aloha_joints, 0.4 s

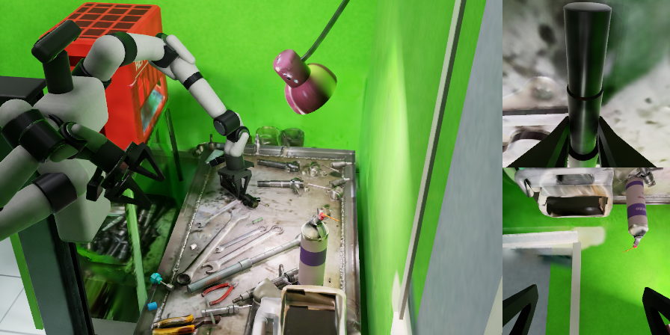R joints 46 72 122 -142 14 -67 -77, 278 -247 401, 77 1 -64, 0 100 1, 89. L joints -50 65 -77 -95 -126 -37 11, 361 299 25, 16 -13 -98, 62 78 0, 23. Camera 628 -1183 1077, -13 83 -54, 99 15 0
[-0.873, 1.128, -1.348, -1.658, -2.197, -0.654, 0.190, 0.26, 0.798, 1.253, 2.129, -2.483, 0.238, -1.172, -1.344, 0.99]

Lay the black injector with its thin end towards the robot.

[-0.938, 1.153, -1.300, -1.707, -2.022, -0.765, 0.113, 0.00, 0.798, 1.253, 2.129, -2.483, 0.238, -1.172, -1.344, 0.99]
